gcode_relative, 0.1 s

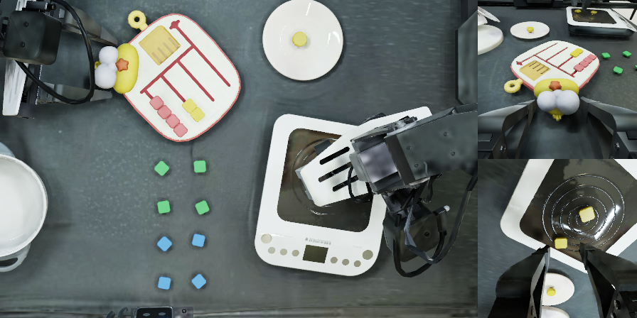R -105 -216 60, 0 2 -100, -44 90 2, 31. L -10 58 17, -14 -87 -47, -99 14 5, 54. Camera -114 -1 884, 0 -11 -99, 0 -99 11

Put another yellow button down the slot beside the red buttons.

T1 G91 G1 X0.0 Y-0.4 Z0.0 A0.0 B0.0 C0.0 S31.2
T2 G91 G1 X0.0 Y0.0 Z0.0 A0.0 B0.0 C0.0 S14.3
